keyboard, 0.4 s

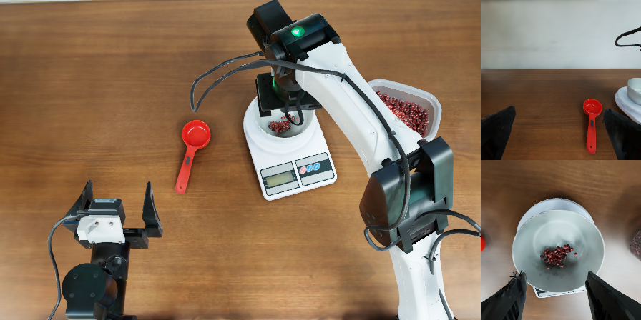R 67 779 385, -1 99 11, 99 -1 13, 55. L -210 724 210, 0 11 99, 100 -1 1, 95. Camera 904, -2 94 34, 100 2 0

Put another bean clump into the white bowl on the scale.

R> d59 r35 s8 k1 e8 j1 x7
